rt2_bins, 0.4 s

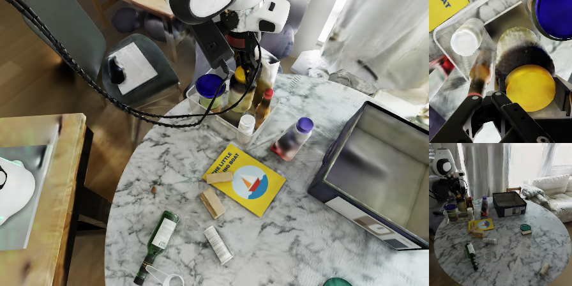R 674 221 194, 14 3 -99, -32 95 -2, 55. Camera 561 -215 661, 4 45 -89, 100 -7 0

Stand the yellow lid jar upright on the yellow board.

0 126 127 146 128 128 128 211
